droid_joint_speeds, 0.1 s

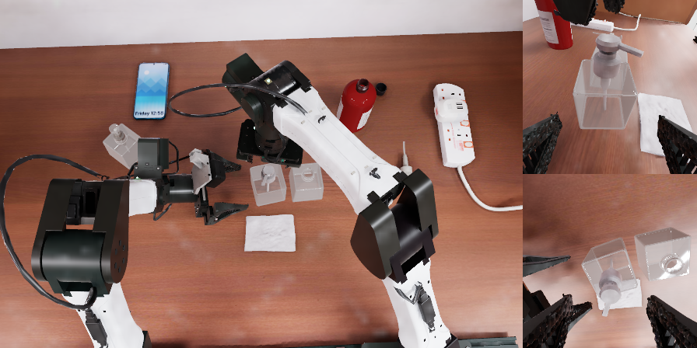R joints 35 128 122 -82 0 45, 364 5 141, 3 2 -100, -17 -98 -3, 63. L joints -4 116 49 6 71 56, 339 70 63, 10 -95 -29, -99 -13 7, 84. Camera 12 24 899, 39 0 -92, -3 -100 -1

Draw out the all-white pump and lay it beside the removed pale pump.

[0.00, -0.02, -0.15, 0.17, 0.00, 0.01, 0.28, 0.01, 0.02, 0.01, 0.02, 0.02, -0.01, 0.05]
